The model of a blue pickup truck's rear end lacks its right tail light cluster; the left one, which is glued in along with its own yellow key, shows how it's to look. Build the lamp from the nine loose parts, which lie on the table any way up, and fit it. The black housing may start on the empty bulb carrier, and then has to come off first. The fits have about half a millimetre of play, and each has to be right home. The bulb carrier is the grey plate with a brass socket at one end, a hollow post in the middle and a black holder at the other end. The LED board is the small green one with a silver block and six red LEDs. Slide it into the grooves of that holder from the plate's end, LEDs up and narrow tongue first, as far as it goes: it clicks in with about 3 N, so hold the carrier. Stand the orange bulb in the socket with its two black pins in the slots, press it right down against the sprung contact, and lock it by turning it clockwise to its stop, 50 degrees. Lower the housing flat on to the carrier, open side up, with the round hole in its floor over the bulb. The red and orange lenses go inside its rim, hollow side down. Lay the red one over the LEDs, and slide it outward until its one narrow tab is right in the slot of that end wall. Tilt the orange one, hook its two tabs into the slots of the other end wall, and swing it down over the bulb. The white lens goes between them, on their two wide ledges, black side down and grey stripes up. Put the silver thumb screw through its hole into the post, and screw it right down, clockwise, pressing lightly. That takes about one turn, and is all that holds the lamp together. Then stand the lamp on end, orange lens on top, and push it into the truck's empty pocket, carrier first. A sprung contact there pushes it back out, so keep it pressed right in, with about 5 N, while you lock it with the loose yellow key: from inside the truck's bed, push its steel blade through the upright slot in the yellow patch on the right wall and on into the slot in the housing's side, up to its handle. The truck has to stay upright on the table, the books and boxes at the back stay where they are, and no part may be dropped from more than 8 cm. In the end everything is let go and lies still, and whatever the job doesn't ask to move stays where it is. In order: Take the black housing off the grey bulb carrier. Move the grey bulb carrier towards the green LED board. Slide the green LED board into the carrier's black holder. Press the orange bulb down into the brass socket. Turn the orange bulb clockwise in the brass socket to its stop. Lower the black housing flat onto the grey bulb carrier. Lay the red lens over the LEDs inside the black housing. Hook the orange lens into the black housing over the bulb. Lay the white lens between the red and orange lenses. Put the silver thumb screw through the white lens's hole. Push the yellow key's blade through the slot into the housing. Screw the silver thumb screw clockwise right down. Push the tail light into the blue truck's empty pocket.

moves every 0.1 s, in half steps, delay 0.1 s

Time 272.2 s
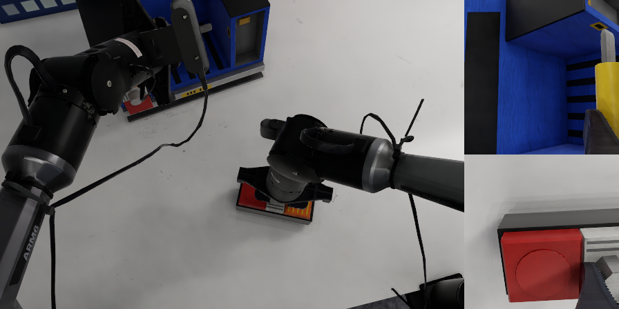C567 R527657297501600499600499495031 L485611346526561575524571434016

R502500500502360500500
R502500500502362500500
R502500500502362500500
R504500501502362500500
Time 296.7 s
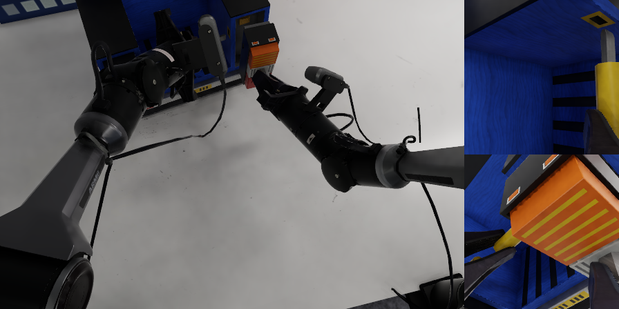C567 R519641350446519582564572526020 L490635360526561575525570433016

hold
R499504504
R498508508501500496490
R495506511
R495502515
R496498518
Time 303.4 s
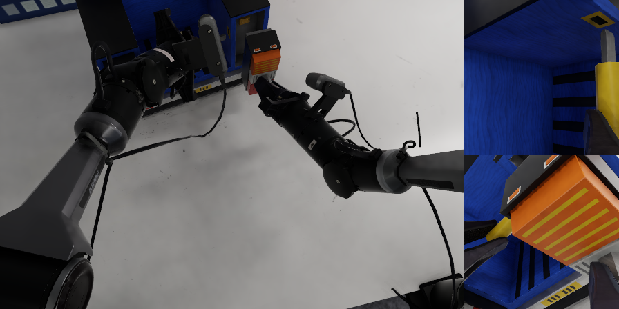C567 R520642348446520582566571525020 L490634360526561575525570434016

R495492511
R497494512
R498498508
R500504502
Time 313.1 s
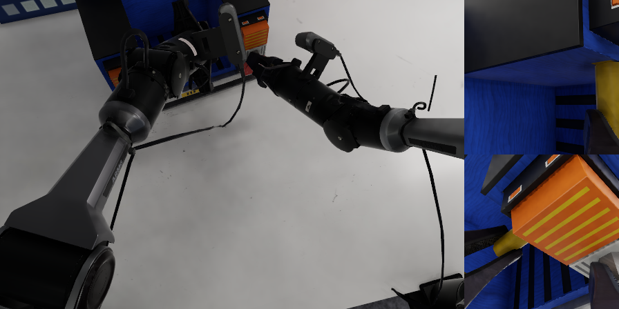C567 R517641360440529574566570526019 L497634364524562574526570433016

L505496503
L505498503
L505498503
L505496503
L500500500500500500490
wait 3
R500500500500500500516 L504498501
R500500500500500500516 L508498502
R500502498500500500511 L508498502
R502504498 L506498499
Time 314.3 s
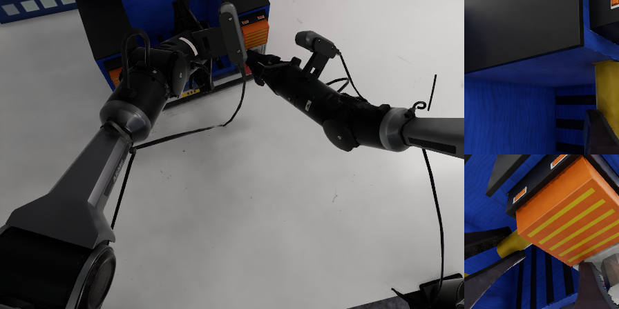C567 R516641360440528575566570527033 L497634364524562574526570433016

R502506498 L506498499
R502506498 L506498499
R502506498 L506498499
R502506498 L506498499
R502506498 L506498499
R502506498 L506498499
R502506498 L506500499
R502506498 L506498499
R502506498 L506498499
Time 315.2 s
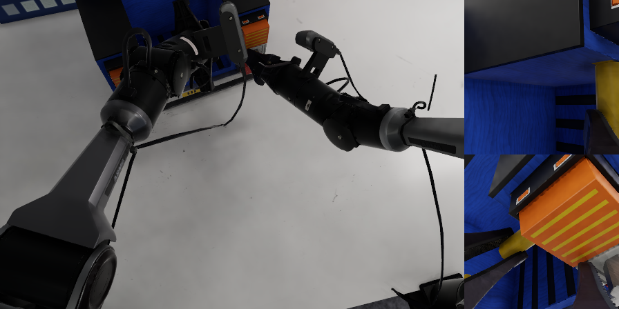C567 R516641360440528575566570527034 L497634364524563574526570433016

R502504498 L504498499
R502504498 L504500499
R500504498 L506498499
R502504498 L506500499
R500504498 L504498499
R500504498 L504498499
R500504498 L504500499
L504500499
L504498499
L504500499
R500502500 L502500500500500500516
R500498500 L500500500500500500516
L500500500500500500511
L485500501
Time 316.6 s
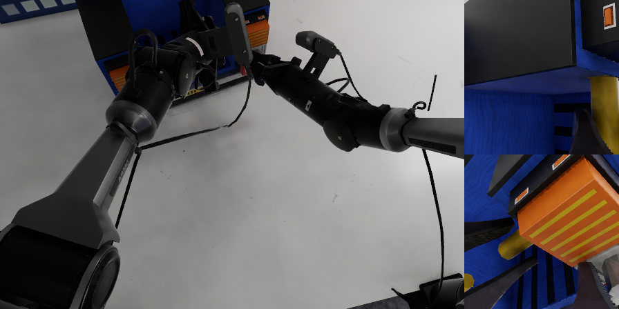C567 R516641360440528575566570527034 L500633364525562574525570433030

R511490486500500502500 L470482487500496500500
R523480470502500502500 L463462471502494500500
R532474456 L470458452
R532472456502500502500 L475462445
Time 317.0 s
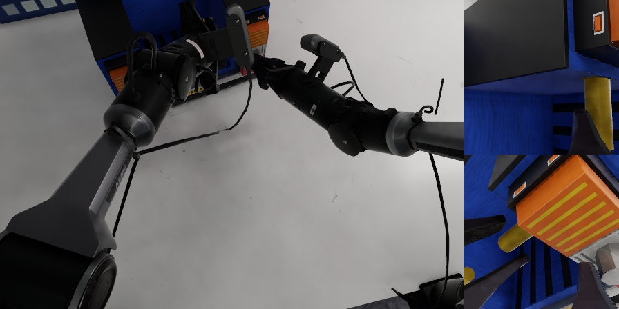C567 R520640356440528574566570526034 L499630360526561575526570434030

R527478463 L482474451
R521482470 L487490456
R516486473500500500500 L488498462
R513486476 L487500468498498502500
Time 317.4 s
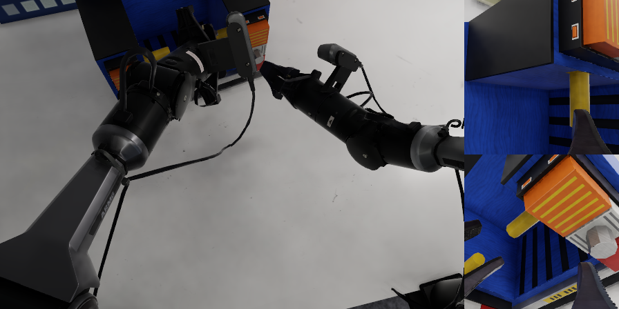C567 R524637350440528574566570526034 L501626353525560575526571434030

R511488480 L485500474
R510492484 L484500478
R508494483 L484500478
R507494485 L484500480497496503500
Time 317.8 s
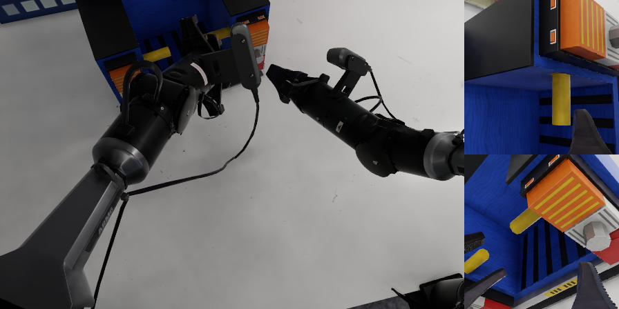C567 R526636348440528575566571526034 L502627349526561575526570434030

R507494485 L484498482
R505494487 L483498484
R502494490 L478502487
R499496494 L477504491
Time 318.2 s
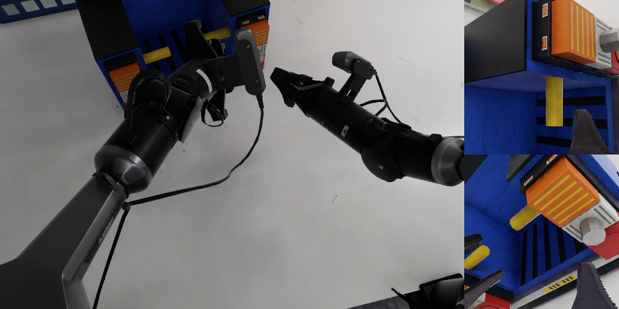C567 R528635346440528575566570526034 L503626347526561575526571434030

R497496495 L475504494
R497496495 L477502495
R497496495 L477500495
R497496495 L476500497
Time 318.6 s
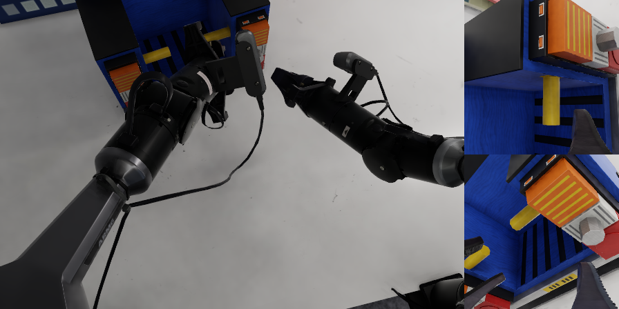C567 R528635346440528575566571526034 L503626346526561575526571434030

R497498497 L478502497
L482504498
L488506499
L494504499
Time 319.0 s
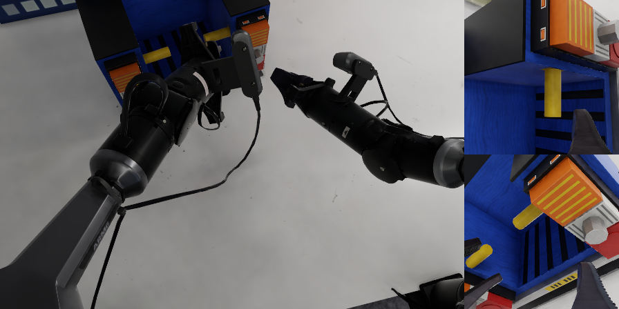C567 R527635346440528575566570527034 L501626346524561575526570434030

hold
hold
hold
hold
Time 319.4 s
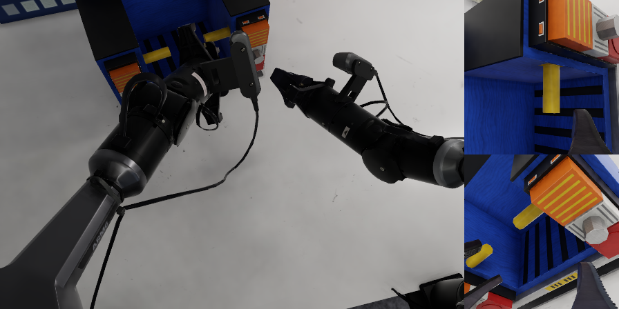C567 R527635346440528575566570527034 L500626346524562575526570434030

hold
hold
hold
hold
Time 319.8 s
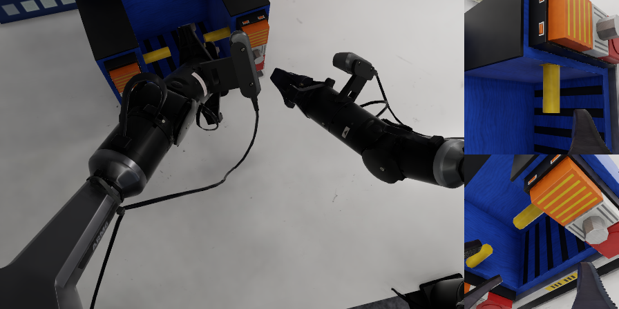C567 R527635346440528575566570527034 L500626346524562575526570434030

hold
hold
hold
hold
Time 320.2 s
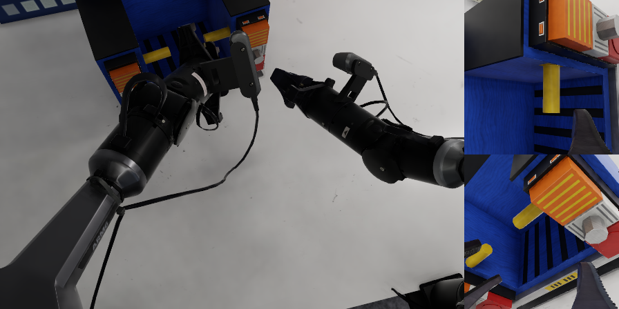C567 R527635346440528575566570527034 L500626346524562575526570434030

hold
hold
hold
hold
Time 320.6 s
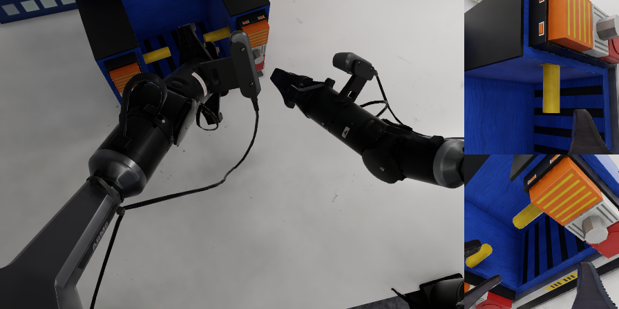C567 R527635346440528575566570527034 L500626346524562575526570434030

done
